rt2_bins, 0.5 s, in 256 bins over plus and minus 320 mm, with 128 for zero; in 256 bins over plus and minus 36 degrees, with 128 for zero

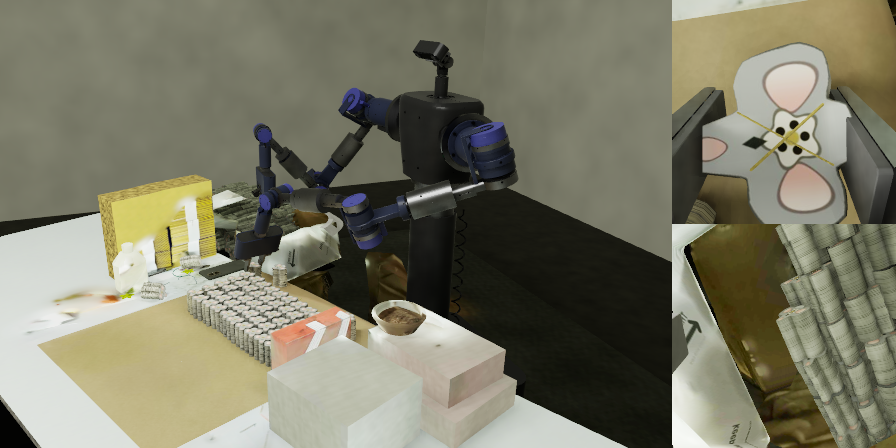R 422 -483 131, 1 -2 -100, 1 -100 2, 90. L 561 -136 51, 10 -42 -90, -97 -22 0, 40. Camera 942 1735 904, -32 -88 -34, -94 34 0

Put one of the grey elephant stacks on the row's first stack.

0 128 128 128 128 128 128 1 128 128 133 128 128 128 161
